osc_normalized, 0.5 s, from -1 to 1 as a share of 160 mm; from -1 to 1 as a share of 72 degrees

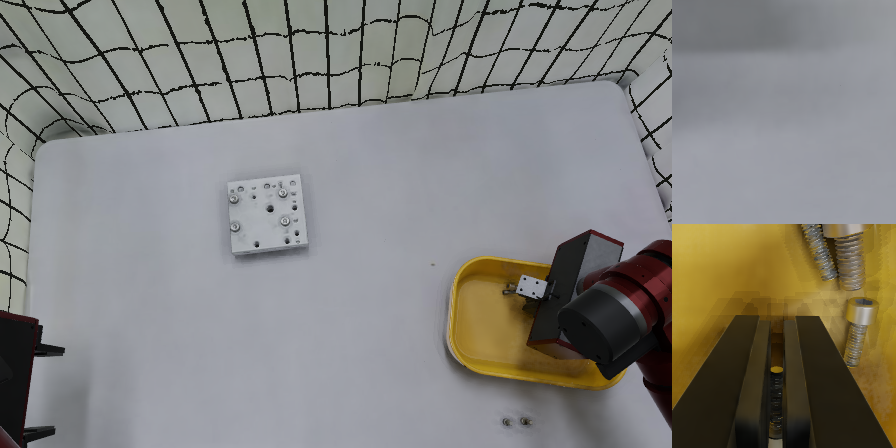R 451 -212 29, 2 1 -100, 88 -47 2, 3. L 378 433 132, 0 0 -100, 100 -2 0, 78. Camera 376 111 720, 30 -5 -95, -7 -100 3

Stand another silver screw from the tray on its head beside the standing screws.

[-0.073, -0.031, 0.161, 0.026, -0.207, 0.478, 1.00, 0.000, 0.000, 0.000, 0.000, 0.000, 0.000, -0.99]
